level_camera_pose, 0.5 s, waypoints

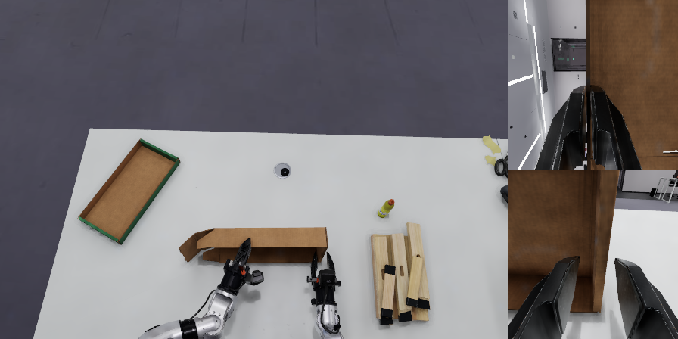R 169 1065 262, 2 13 99, 100 1 -2, 29. L -33 990 280, 37 3 93, 1 100 -4, 3. Camera 1137, -2 89 45, 100 2 0
R542766316502513599600501498029 L492747320537503593501600496003

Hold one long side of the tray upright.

R538759305499506600599484502030 L491748320536505593500600494000
